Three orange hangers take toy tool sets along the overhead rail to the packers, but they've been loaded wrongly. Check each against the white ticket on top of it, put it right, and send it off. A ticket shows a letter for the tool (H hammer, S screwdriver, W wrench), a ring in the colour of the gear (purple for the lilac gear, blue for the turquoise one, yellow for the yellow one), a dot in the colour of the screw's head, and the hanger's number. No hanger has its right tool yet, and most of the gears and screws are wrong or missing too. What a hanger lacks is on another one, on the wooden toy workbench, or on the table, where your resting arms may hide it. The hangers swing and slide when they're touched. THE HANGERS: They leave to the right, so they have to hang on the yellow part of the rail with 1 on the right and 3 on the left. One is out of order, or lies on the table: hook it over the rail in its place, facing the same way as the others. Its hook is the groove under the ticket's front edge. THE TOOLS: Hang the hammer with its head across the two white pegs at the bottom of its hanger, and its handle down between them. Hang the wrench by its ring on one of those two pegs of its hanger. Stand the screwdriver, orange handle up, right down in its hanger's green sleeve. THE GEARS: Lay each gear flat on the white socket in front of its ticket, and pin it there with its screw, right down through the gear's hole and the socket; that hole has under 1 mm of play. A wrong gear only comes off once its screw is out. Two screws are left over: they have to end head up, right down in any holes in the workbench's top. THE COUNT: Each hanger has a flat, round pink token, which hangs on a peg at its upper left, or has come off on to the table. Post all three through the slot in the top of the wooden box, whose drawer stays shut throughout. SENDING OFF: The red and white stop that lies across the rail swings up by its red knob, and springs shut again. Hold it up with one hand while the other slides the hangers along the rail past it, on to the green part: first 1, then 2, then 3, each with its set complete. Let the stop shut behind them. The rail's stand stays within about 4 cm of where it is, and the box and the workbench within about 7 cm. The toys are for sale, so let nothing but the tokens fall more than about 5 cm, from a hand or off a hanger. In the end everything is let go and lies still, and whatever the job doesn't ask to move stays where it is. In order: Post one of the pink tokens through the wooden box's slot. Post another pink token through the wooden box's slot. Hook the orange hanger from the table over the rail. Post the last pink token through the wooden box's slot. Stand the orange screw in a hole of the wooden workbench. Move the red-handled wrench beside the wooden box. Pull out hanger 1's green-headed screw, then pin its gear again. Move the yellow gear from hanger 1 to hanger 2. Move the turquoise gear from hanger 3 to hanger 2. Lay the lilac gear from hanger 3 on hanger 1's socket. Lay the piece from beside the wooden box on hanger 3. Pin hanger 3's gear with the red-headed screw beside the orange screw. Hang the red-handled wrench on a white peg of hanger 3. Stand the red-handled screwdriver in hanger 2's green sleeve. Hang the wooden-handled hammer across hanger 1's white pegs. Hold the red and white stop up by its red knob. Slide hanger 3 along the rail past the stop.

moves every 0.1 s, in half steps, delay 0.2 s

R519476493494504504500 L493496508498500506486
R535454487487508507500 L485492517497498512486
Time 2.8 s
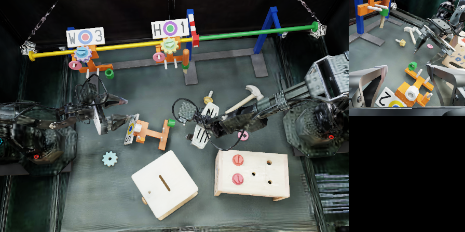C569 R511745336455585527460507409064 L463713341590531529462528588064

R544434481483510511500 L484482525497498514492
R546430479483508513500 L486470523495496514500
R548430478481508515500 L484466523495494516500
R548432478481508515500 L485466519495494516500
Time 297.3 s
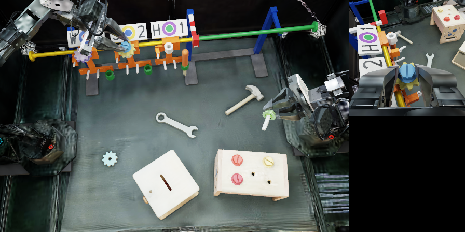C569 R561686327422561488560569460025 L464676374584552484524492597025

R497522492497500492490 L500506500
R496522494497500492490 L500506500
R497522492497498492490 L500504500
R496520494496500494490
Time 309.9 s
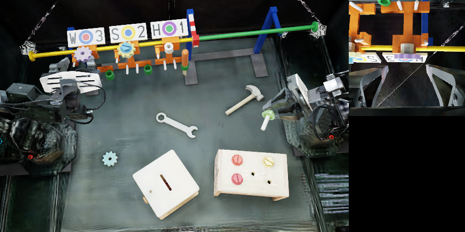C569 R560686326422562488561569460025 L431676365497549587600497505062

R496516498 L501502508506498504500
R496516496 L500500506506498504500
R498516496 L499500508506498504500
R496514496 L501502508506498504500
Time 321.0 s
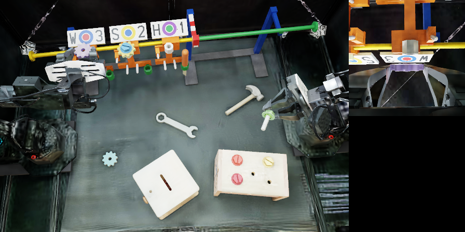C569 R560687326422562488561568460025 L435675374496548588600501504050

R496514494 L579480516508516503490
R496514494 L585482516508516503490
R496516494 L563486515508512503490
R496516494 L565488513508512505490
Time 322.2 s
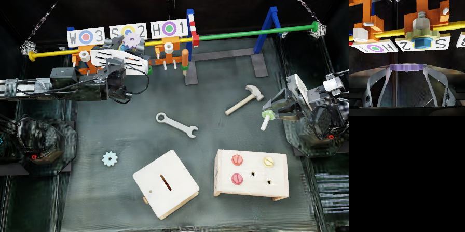C569 R560687326422562488561568460025 L472669377522543587597501475050

R496514494 L569490515508514503490
R496514494 L571490515508514503490
R498514494 L561490515508512503490
R498514494 L545502515508510501490
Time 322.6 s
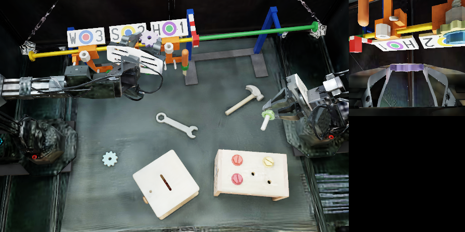C569 R560687326422562488561568460025 L484668378530542586594502466050

R498514494 L531512516508506501490
R498514494 L523518514506504502490
R496514494 L517518513506504502490
R496514494 L513518513
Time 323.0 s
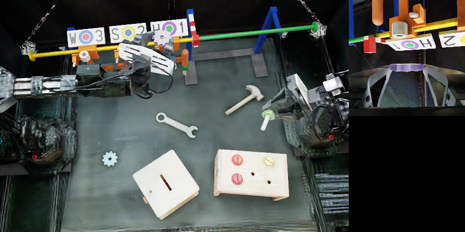C569 R560687326423562488561568460025 L491670379535541585592502461050

R496514496 L511516513
R496514494 L509518513504502502490
R496514494 L507518513
R496512496 L507518513
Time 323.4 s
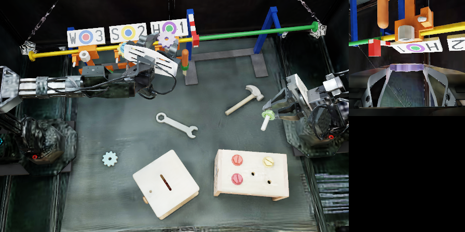C569 R560687326423562488561568460025 L494672379537540584591502459050

R498514496 L503514512
R496514496 L499510510
R496514496 L497506510
R496514496 L497508512
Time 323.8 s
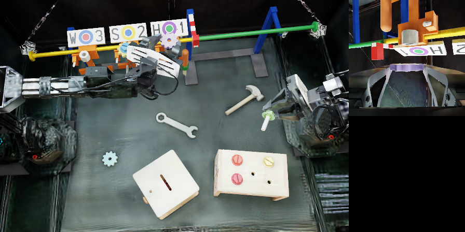C569 R560687326423562487561568460025 L495673379538540584591502458050

R496514496 L497506512
R498514496 L497504508
R496514496 L498504504
R496514496 L498504504
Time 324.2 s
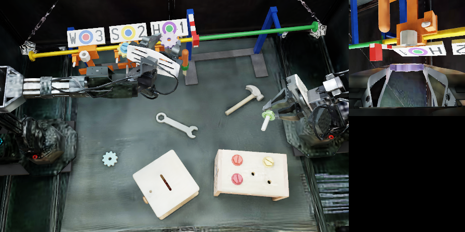C569 R560687326423562487561568460025 L495673380537539584591503459050

R496514496 L500504504
R496514496 L498502504
R496516496 L498502502
R496514496
R496514496
R496516496
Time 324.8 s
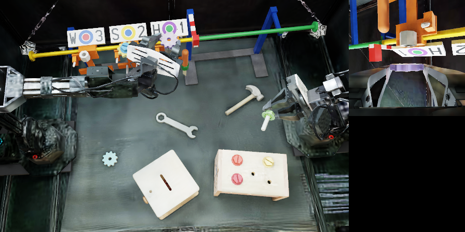C569 R560687326423562487561568460025 L495674380537539584591503459050

R498514496
R496514496
R496514496
R496512496
R496512496
R496514496
R496514496
R496514496
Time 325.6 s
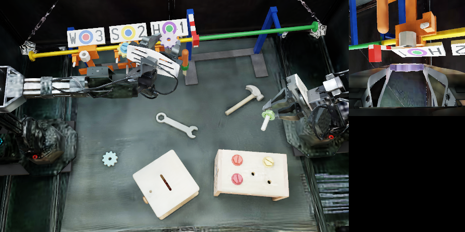C569 R560687326423562488561568460025 L494674380537539584591503459050

R496514496
R496514496
R496514496
R496514496 L502510502498500500490
R496514494 L500518502496500502490
R496514496 L500522500494500502490
R496514496 L500516500
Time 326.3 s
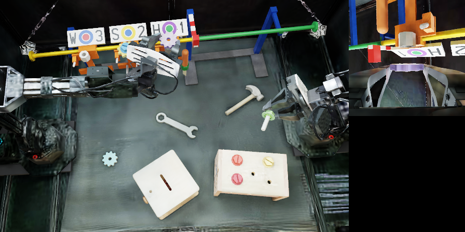C569 R560687326423562488561568460025 L494675381536540584591503459050

R496514494 L502516498
R496514496 L502518498496500502490
R496514496 L502520500494500502490
R496514494 L502520500494500502490
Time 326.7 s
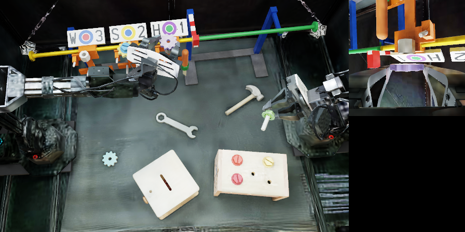C569 R560687326423562488561568460025 L494678381536542583591503459050

R496514494 L500514500
R496514496 L502510498
R496514494 L502506498
R496514494 L502504498
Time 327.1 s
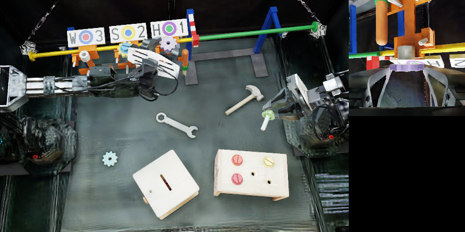C569 R560687326422562488561568460025 L494680381535544583592502460050

R496514494
R496514494 L502504498
R498514494
R498512494
R498510496
R498510496
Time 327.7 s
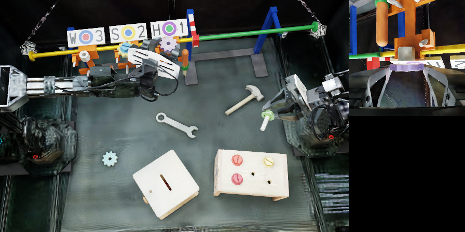C569 R560687326423563488561568459025 L494680381535544582591502460050

R498510496
R498510498
R498510498
R498510498
R498510498
R498510498
R498510498
R498510498
R498510498
R498512498
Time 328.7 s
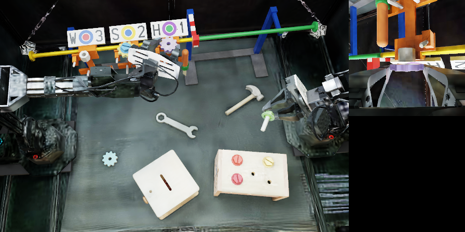C569 R560687326423563487562568460025 L494680381535544582591502460050

R498512498
R498510498
R498512498
R498512498
R498510498
R498510498
R498512498 L500498500500500500514
R498510498 L498498500500500500513
R498510498 L500498500500500500511
R498510498
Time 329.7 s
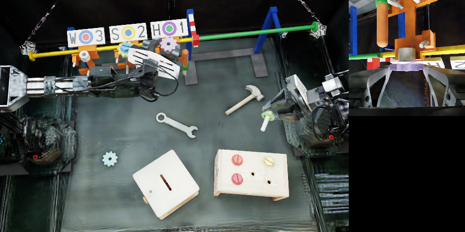C569 R560687326423563487562568460025 L494680381535545582591502460060

R498510498
R498510498
R498512498
R498512498
R498512498
R498512496
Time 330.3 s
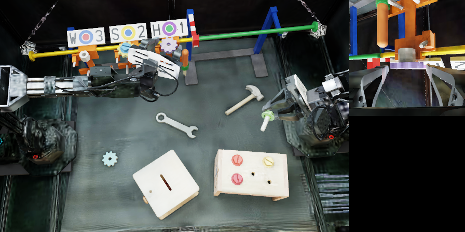C569 R560687326423563488561568459025 L494680381535545582591502460061

R498510498 L502496500
R498512498
R498510498
R498510498
R498510498
R498510498
R498510498
R498510500
R498510498
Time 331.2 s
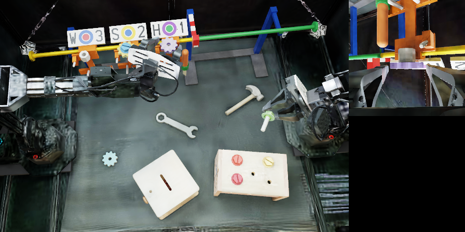C569 R560687326423563487562568460025 L494680381535545582591502460061

R498512498
R498510498
R498510498
R498510496
R498510496
R498510498
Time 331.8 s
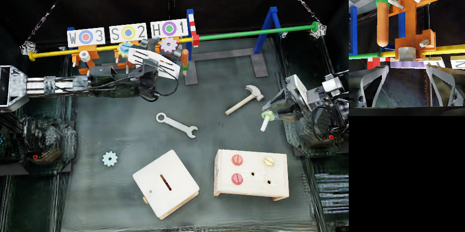C569 R560687326423563487562568460025 L494680381535545582591502460061

R498510496
R498512498
R498510498
R498510498
R498510498
R498510498
R498510498
R498510498
R477498514513500491490 L493484483
R455488533527502484490 L488466469
R460484529523502488490 L488468469
R457476533525502488490 L494468473
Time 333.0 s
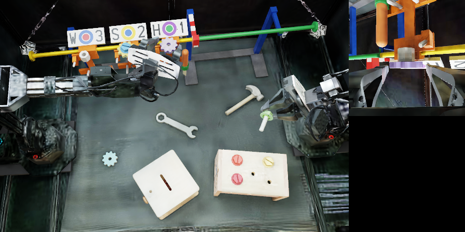C569 R557687328426567492565568465025 L493679380534545583592504461061

R449470540529500486490 L493476483
R457476535525500488490 L495478488
R455474539525502486490 L493478481
R449468542529500486490 L490474477498502496500
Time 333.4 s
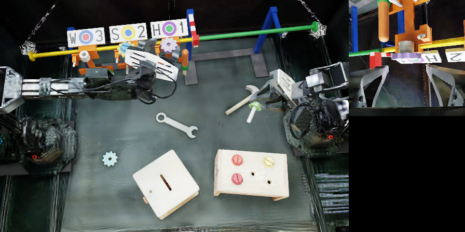C569 R550683334431573504570567475025 L492676377534545583592503460061

R455472537525500488490 L492474477498502496500
R455470541525500488490 L482484469487500489500
R448466546527500486490 L471490462477500482500
R455472541525500488490 L473494464477500482500
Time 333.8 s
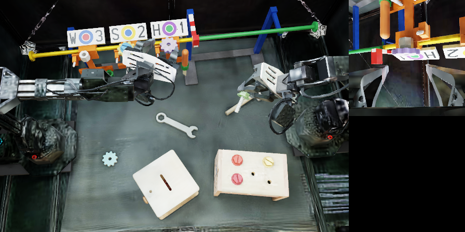C569 R542679340437577515575564487025 L491674374535547581592501461061

R455470543525500488490 L471508464475498484500
R450464546529500486490 L467516461471498482500
R457468543525502490490 L470516466475498484500
R457466545527500490490 L471516464473498484500
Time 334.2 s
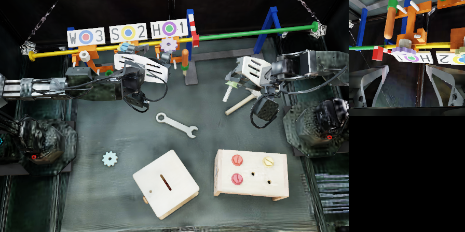C569 R533674348444578528581558497025 L486674369539554575592485464061

R450462550529498488490 L467522459471498484500
R459466543525500490490 L471518462475500486500
R457464545527500490490 L467520459473500486500
R452460549531500488490 L461524455469498484500
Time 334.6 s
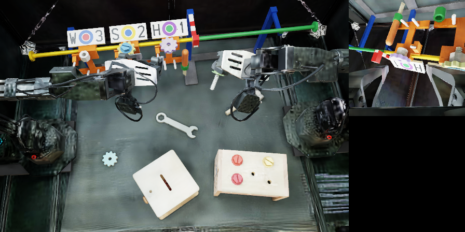C569 R525670355451578539586551506025 L481676364543561567590471469061

R459464543525500490490 L467520457473498486500
R458464547527502488490 L467522457473498488500
R454458551529502488490 L463526453471498486500
R460462545527502490490 L469524460475498486500
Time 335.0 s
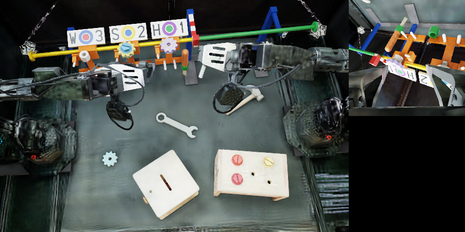C569 R516666362457574551589542515025 L475678358548567557588458476061

R459458545527502490490 L469524458473498486500
R454454551531502488490 L467526455469496486500
R463460543525502490490 L473524460473498488500
R462456545527502488490 L471528458471498488500
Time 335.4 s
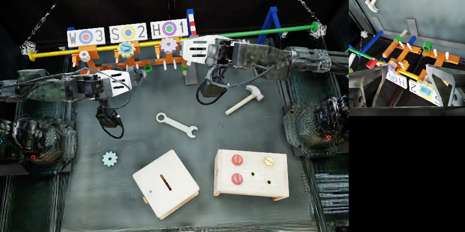C569 R507662369463568563593531521025 L469680351553570548583447486061

R458450549533500486490 L466530451467496485500
R469458540527502492490 L473524462473496490500
R471458540527502490490 L471524458471498488500
R464452545533502486490 L466528451465496485500
